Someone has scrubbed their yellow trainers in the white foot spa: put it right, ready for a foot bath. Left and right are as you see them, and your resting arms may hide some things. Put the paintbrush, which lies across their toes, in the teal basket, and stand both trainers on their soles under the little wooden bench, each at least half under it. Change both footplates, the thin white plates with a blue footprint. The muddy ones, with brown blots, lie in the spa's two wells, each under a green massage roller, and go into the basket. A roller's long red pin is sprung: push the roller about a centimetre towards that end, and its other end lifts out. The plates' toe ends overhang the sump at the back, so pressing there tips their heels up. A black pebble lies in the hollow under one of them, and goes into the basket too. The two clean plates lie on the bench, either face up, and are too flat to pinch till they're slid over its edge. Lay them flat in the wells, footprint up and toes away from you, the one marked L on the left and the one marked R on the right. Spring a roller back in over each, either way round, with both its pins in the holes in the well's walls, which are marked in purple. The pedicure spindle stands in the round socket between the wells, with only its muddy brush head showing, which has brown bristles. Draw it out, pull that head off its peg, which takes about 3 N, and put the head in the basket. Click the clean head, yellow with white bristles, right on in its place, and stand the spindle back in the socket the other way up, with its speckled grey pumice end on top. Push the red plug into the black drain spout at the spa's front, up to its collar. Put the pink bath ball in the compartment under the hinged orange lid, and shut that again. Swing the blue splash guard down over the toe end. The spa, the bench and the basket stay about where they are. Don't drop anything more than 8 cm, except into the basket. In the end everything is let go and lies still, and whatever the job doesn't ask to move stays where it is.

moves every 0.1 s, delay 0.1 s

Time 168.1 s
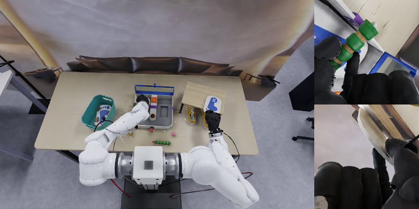C560 R593771390507558581495581442006e602733264 L471801419476597502506500600020e420747327

R477473508 L505504499
R476477508 L505502499
R480482507 L506502499
R484485507 L507502500
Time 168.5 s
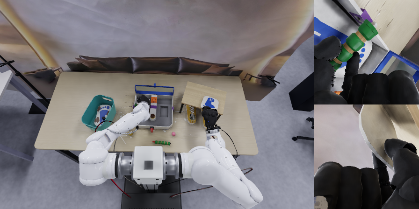C560 R586762392508558581495581442004e604729263 L473803419477597501506500600020e421747328

R491490505 L508502499500500499490
R496493503 L508503499500500498490
R500496501 L505505499499500493490
R500495501 L502506499499500488490
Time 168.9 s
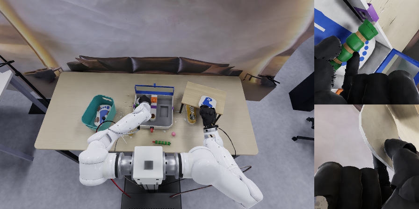C560 R582760393507559581495581442003e605730264 L476804419479598501506500600020e422748327

R500496501 L498507500499499486490
R500496501 L499507500499500485490
R500497501 L499504500499500491490
R500498501 L499502500499500495490
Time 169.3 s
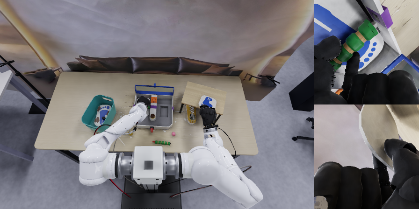C560 R582760393507558581495581442003e605730264 L476807419497600500506500600020e419749324

R500498501 L502502499499500494490
L500502499500500496490
hold
L500500500
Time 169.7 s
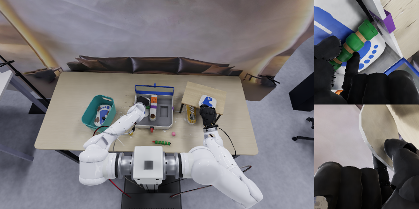C560 R582759393507558581495582443003e605730264 L475808419503600500506500600020e418750322

L498499500
L496499500
L496499500
L497500500
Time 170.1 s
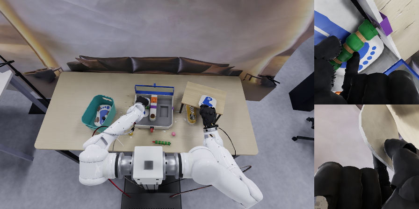C560 R582759393507558581495582443003e605730264 L474808419503600500506500600020e417750322

L497500500
L497500500
L497500500
L497500500500500500520
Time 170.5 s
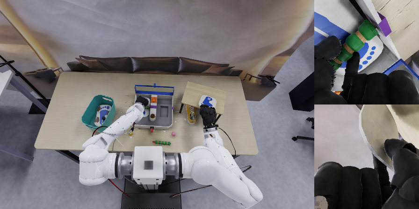C560 R582759393507558581495582443003e605730264 L474808419503600500506499600020e417749322

L498500500500500500520
L499501500500500500515
hold
hold
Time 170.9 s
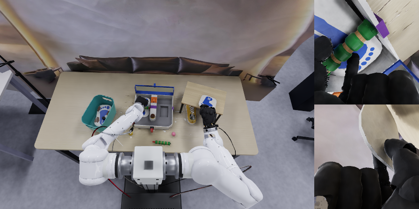C560 R582759393507557581495582443003e605730264 L473808419503600500506499600033e416749322

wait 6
R498499496503499501500 L500492500
R495498492505498502500 L500483500
R491499483509495505500 L499471503498501496500
R487499477513493506500 L498463505497502492500
